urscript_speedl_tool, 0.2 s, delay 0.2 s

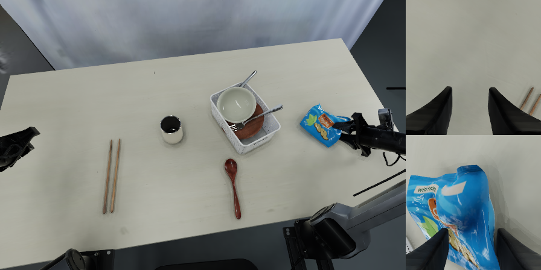R 453 684 371, -48 66 58, 49 75 -44, 40. L -450 534 235, -17 87 46, 78 -17 61, 30. Camera 718, 0 89 46, 100 0 0

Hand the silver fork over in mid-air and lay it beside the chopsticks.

speedl(in_tool([-0.042, -0.109, -0.082, -0.32, -0.31, 0.28]), a=5) # right
rq_move(148) # right
speedl(in_tool([0.000, 0.000, 0.000, 0.00, 0.00, 0.00]), a=5) # left
rq_move(178) # left
